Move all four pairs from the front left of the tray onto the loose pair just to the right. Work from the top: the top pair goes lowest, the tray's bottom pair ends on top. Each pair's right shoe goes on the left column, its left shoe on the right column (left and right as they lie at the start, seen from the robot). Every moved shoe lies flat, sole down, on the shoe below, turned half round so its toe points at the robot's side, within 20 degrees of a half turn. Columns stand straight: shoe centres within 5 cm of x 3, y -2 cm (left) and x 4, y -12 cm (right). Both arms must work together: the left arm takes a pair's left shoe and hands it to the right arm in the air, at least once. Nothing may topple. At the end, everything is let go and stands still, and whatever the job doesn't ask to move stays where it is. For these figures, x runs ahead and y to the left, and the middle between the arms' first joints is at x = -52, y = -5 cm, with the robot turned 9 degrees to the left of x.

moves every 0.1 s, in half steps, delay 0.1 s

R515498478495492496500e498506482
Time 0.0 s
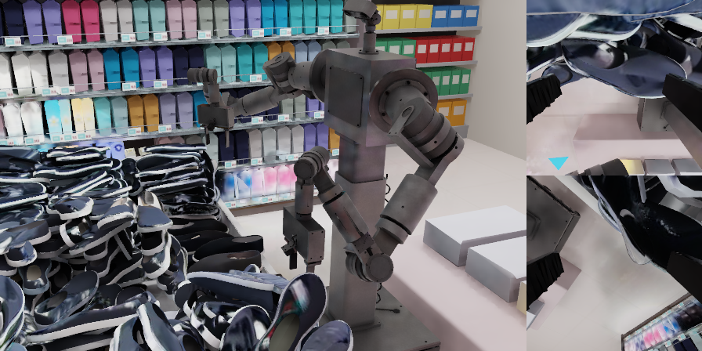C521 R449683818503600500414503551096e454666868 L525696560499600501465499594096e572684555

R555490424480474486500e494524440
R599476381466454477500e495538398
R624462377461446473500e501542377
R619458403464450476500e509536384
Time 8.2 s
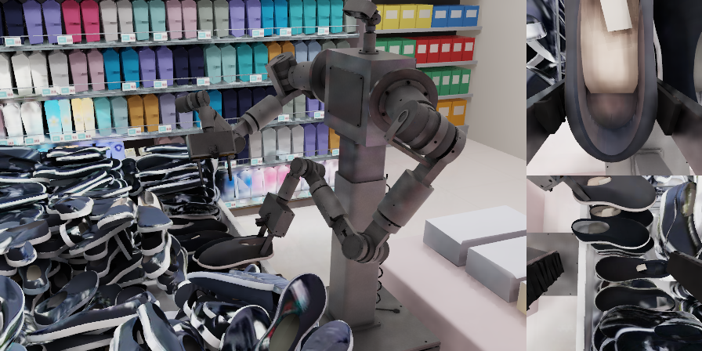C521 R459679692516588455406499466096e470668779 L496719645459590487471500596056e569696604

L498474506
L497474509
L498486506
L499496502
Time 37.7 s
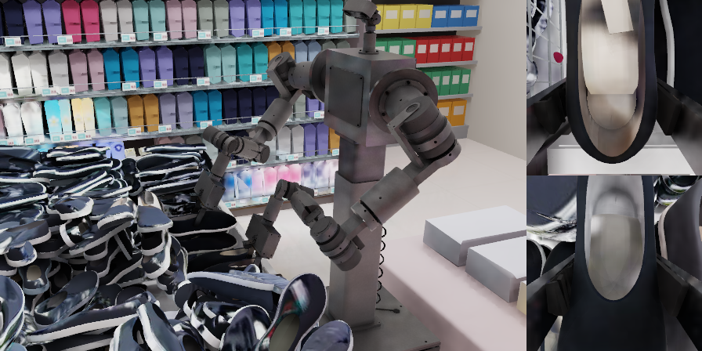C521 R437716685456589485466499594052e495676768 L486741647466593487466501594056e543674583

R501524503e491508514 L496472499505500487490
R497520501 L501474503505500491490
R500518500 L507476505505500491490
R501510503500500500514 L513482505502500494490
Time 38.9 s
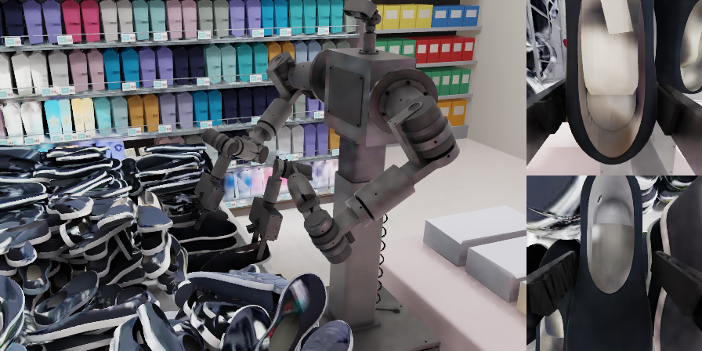C521 R437717685456589485466499594066e494676769 L493726649476597491466501594056e539669583

R496474500 L503474503499500502490
R498476499 L502474505
R500476500 L502474505500500504490e501504509
R500474500 L501476509e502506511
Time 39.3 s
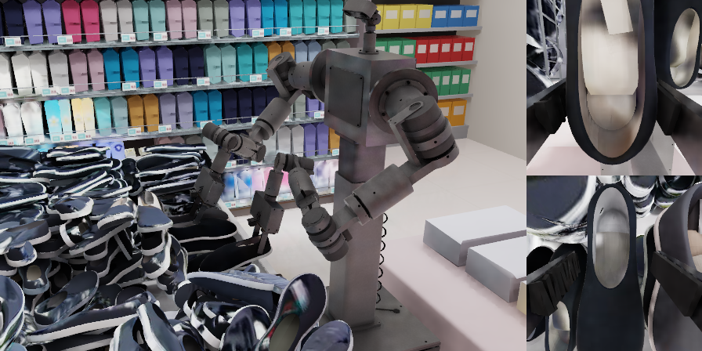C521 R437711685456589485466499594066e491674768 L493721650475596490466501594056e537668584

R501474498 L502478511499502502490
R501476498500498500525 L500476513499500504490
R500476500500498500525 L498478516498500506490
R500476500500500500505 L499480519498500506490
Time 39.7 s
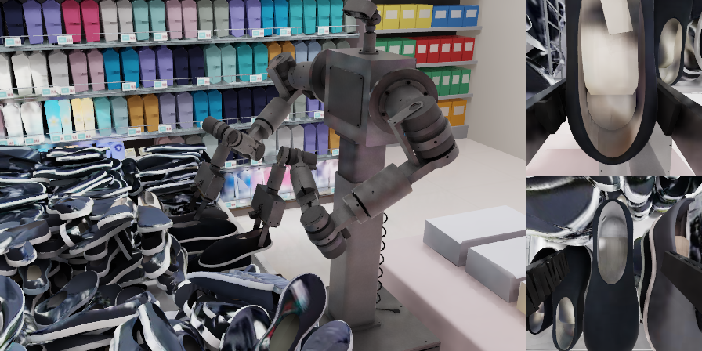C521 R437706685456589485466499594088e490672767 L494716652472595490466500594056e536667587

R498476499 L500480517499500504490
R498474499 L498480516499500504490
R500474500 L498480516500500506490e500506523
R500476500 L500480517500500506490e502506524
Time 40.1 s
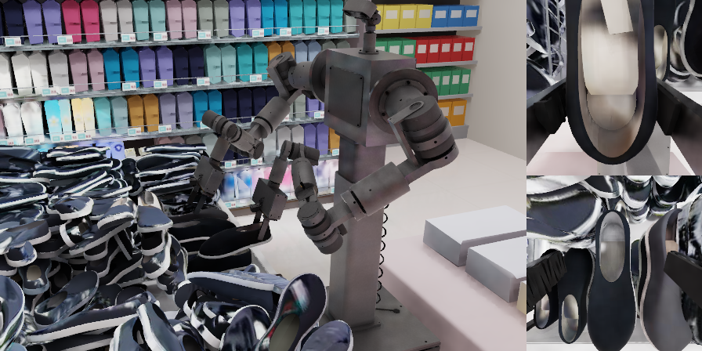C521 R437700685456589485466499594091e489670765 L493710656468594488466500594056e534666592

R500476500 L501482520499500504490
R501476498 L498480518499500504490
R499476497 L498478516498500506490
R498474499 L500478517
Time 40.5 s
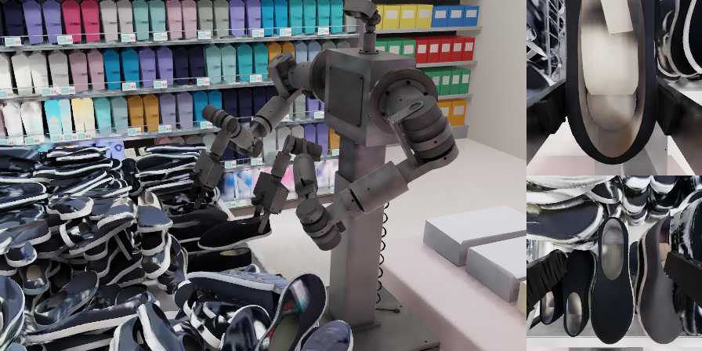C521 R437695685456589485466499594091e488668764 L493707659465593487466500594056e534666596

R500474500 L500480517499502504490
R500476500 L498480516498500506490e501502526
R500476500 L498480516498500506490e502504529
R500474500 L501480520499502504490
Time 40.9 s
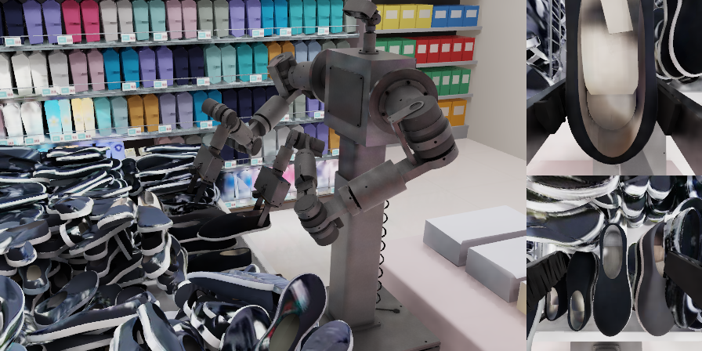C521 R437690685456589485466499594091e487665763 L493702663462591485466501594056e533665601

R500474500 L499480519499500504490
R498486499 L498488510
hold
hold
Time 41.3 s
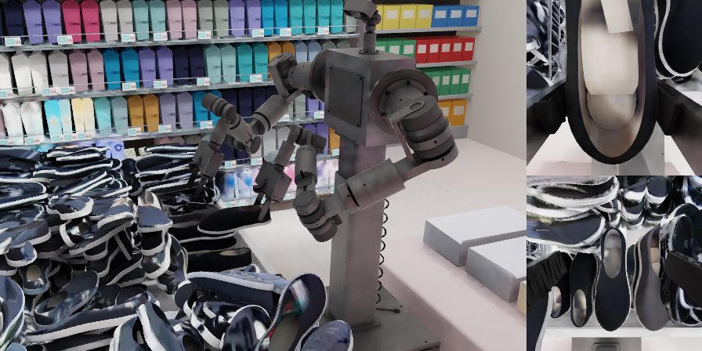C521 R437686685456589485466499594091e486663762 L493699666460590485466501594056e532664605

hold
R508500503500490500500 L490500505502510501490
R516500504500480500500 L480500508499520502490
R517502506500474500500 L476500506499526502490
R515502506500468500500 L476500508500532500490
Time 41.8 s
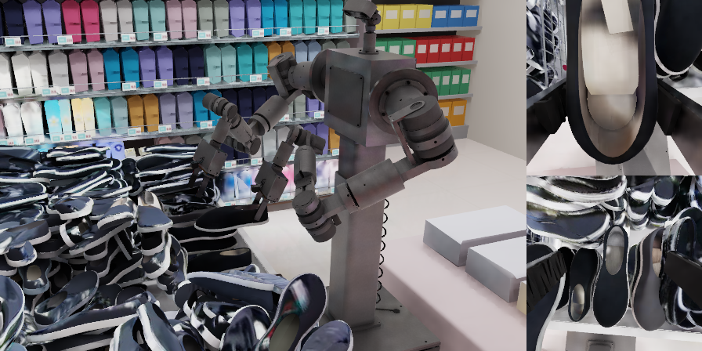C521 R439685685458589480456500590091e486665764 L490699667458590490477500597056e531663602

R514502507500466500500 L476500506499534502490
R514502507499466502500 L476498506499534502490
R514502507499466502500 L475500504499534502490
R514502507500466500500 L475500506499534502490e503500469
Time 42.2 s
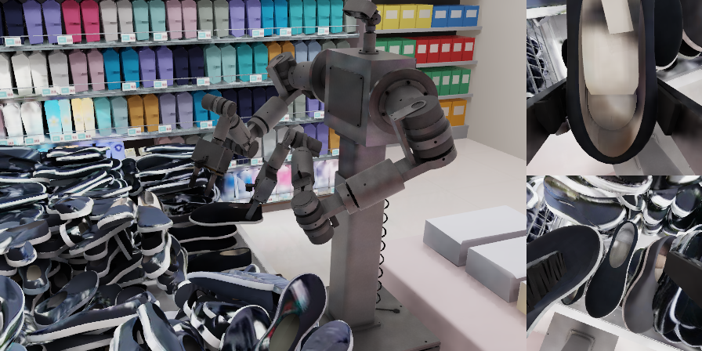C521 R443685686466588468430499572091e484671770 L484699670456590503507500600056e530660593

R514502507500466500500e503516516 L476500506500534500490e503500474
R514502507500466500500e503516514 L478500507500534500490
R517502506500466500500 L477500504499534502490
R514502507500466500500 L476500506499534502490
